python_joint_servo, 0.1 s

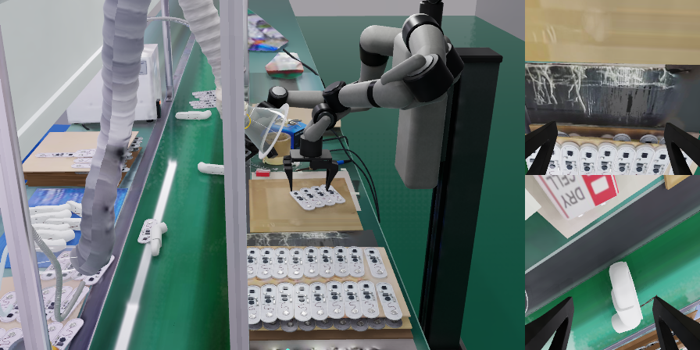R joints -1 38 0 -108 -79 -47 -54, 508 -244 32, 46 11 -88, 42 85 33, 63. L joints -54 74 -74 -141 -7 58 -57, 311 193 137, 2 2 -100, -100 -2 -2, 89. Camera 462 1735 823, -2 -92 -39, -100 2 0
right.servo_j([-0.021, 0.660, -0.005, -1.877, -1.370, -0.828, -0.941])
right.gripper.move(0.063)
left.servo_j([-0.942, 1.293, -1.291, -2.456, -0.127, 1.015, -1.002])
left.gripper.move(0.089)

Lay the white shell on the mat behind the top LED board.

right.servo_j([-0.081, 0.590, -0.049, -1.772, -1.446, -0.809, -0.890])
right.gripper.move(0.053)
